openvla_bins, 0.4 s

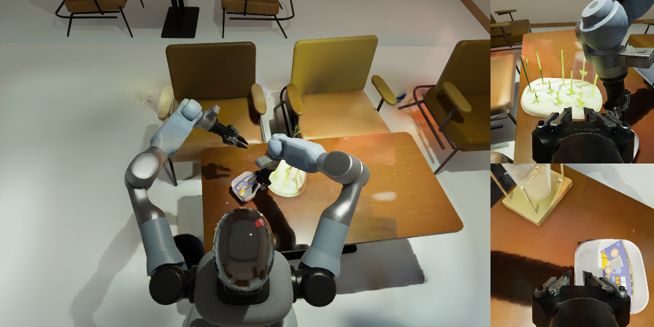R 44 142 1343, -32 73 61, -64 -64 43, 21. L 3 -82 1284, 77 45 45, -15 82 -56, 22. Camera 1234, 1 -56 -83

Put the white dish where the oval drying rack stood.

126 132 132 128 128 128 55 128 128 128 128 128 128 54
